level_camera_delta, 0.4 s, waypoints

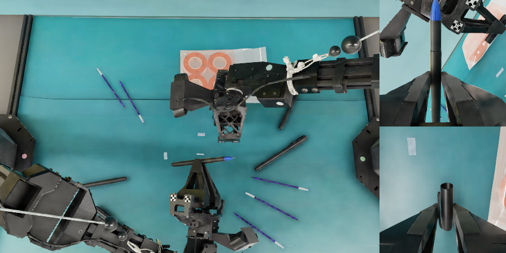R 79 765 262, -2 100 2, -1 -2 100, 12. L 22 697 135, 9 -8 99, 47 88 3, 9. Camera 801, 0 95 30, 100 0 0

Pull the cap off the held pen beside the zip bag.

R502513504499501498488 L499501500500500500491
